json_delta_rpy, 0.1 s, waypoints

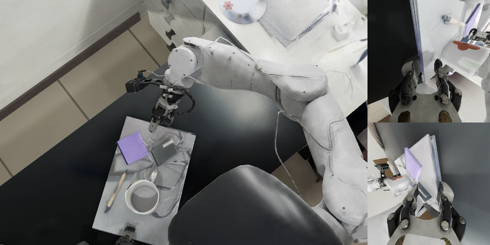R 442 -82 11, -20 68 -71, 20 -68 -71, 48. L 240 169 6, 42 -54 -73, 45 -57 68, 34. Camera 174 28 1206, 18 -15 -97, -63 -78 0

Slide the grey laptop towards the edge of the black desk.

{"right": {"position": {"x": -4.3, "y": 13.3, "z": 7.7}, "rotation": {"roll": 1.7, "pitch": -0.3, "yaw": 1.2}, "grip": 0.37}, "left": {"position": {"x": 5.7, "y": -5.9, "z": 7.6}, "rotation": {"roll": -1.1, "pitch": -1.4, "yaw": 0.0}, "grip": 0.25}}
